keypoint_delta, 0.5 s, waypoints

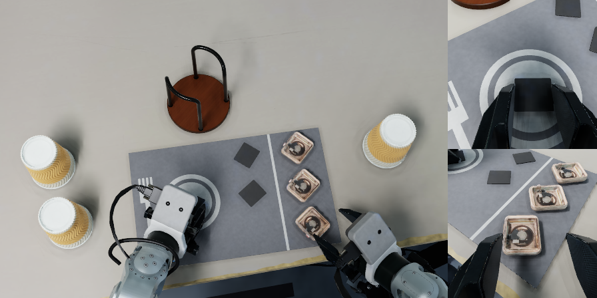R 161 898 172, -60 48 64, 73 0 69, 52. L -51 926 213, 33 62 71, 91 -1 -42, 32. Camera 938, 0 95 31, 100 0 0

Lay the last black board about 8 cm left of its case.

R549456520500492511512493511 L499483500470500513529500486
